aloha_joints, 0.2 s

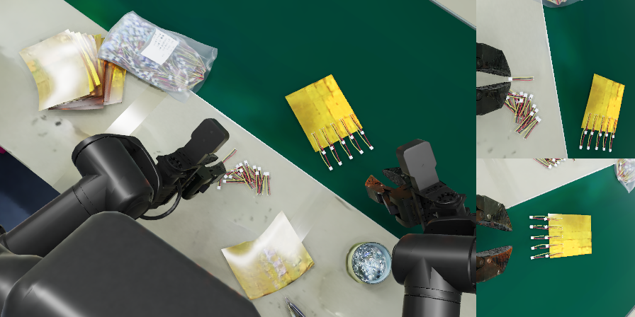R joints -20 -27 32 -88 12 43 51, 469 -149 108, 24 44 -87, 88 -48 0, 23. L joints 20 8 -14 -118 13 63 14, 308 133 61, 47 -9 -88, -18 -98 0, 10. Camera 155 -38 1164, 17 12 -98, 60 -80 0
[0.352, 0.138, -0.250, -2.065, 0.229, 1.106, 0.245, 0.10, -0.341, -0.464, 0.552, -1.533, 0.206, 0.752, 0.894, 0.25]

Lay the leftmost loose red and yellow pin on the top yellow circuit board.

[0.299, 0.121, -0.248, -2.019, 0.234, 1.163, 0.247, 0.20, -0.341, -0.464, 0.552, -1.533, 0.206, 0.752, 0.894, 0.26]
